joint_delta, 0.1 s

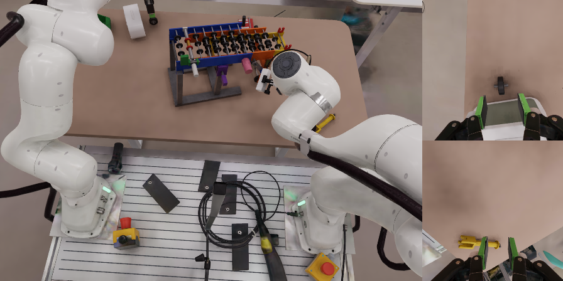R joints 18 -45 20 -166 -18 125 -25, 303 -305 116, 29 -36 -88, 88 -26 40, 30. L joints -18 34 10 -80 -6 115 68, 705 263 76, 0 0 -100, -97 -25 0, 46. Camera -258 -27 1010, 40 1 -92, 6 -100 1

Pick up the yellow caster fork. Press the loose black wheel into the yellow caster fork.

R457495479499549494587499 L500500500500500500500499
